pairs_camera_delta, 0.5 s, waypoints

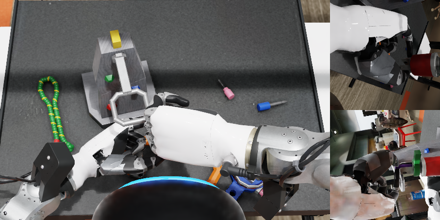R 7 4 679, -23 -41 88, -96 27 -13, 6, tips 5 91 178, -5 114 176, -14 82 116, -32 84 115, -51 89 116. L -1 60 753, 99 2 -13, -9 77 -63, 28, tips -3 -78 182, -12 -123 179, -21 -81 116, -38 -83 114, -56 -87 113. Camera 861, 3 -42 -91

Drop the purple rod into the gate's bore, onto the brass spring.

R: position x=+1 y=+0 z=+0 rotation rx=+0.0 ry=+0.0 rz=-0.1 grip=+8 thumb thumb_x=+0 thumb_y=+0 thumb_z=+0 index index_x=+0 index_y=+2 index_z=+1 middle middle_x=+0 middle_y=+0 middle_z=+0 | L: position x=+0 y=+0 z=+0 rotation rx=-0.1 ry=+0.1 rz=+0.0 grip=-28 thumb thumb_x=+0 thumb_y=+0 thumb_z=+0 index index_x=+0 index_y=+1 index_z=+0
